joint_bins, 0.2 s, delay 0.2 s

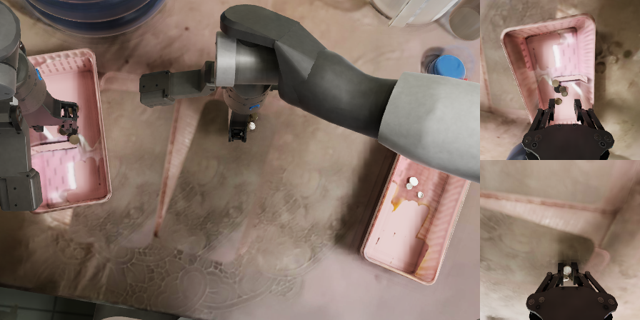R joints 84 10 -109 -82 31 57 49, 376 8 11, -1 0 -100, 98 17 -1, 13. L joints -106 66 126 -118 14 -27 -67, 308 261 72, -1 0 -100, -18 98 0, 32. Camera 145 25 847, 20 -4 -98, 16 -98 8

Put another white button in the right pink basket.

139 129 126 123 138 130 129 30 128 116 124 130 136 101 135 115
